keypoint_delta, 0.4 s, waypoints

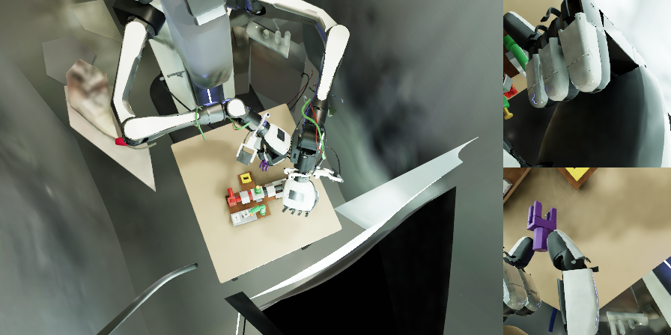R 54 1385 435, 3 99 16, -94 -3 34, 13, tips 44 93 64, 45 53 69, 22 75 5, 35 74 -9, 46 75 -28. L 148 1348 312, -36 90 26, -19 21 -96, 35, tips 38 -104 73, 39 -43 75, 22 -73 14, 36 -74 -2, 51 -73 -16. Camera 1452, 0 96 28, 100 0 0

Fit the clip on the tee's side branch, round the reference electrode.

R509496511450502472473498457 L500500500499501495501499505t500500500i500500500m500500500
